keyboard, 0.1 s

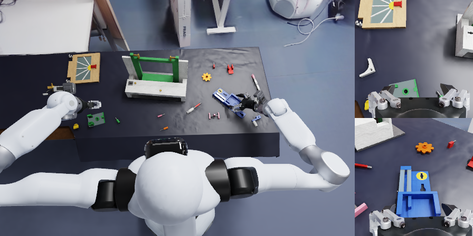R 308 1142 518, -52 71 48, 68 0 73, 90. L -450 987 421, -3 93 37, 100 0 9, 90. Camera 1167, -1 94 34, 100 1 0

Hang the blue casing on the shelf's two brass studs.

R> a1 f2 w1
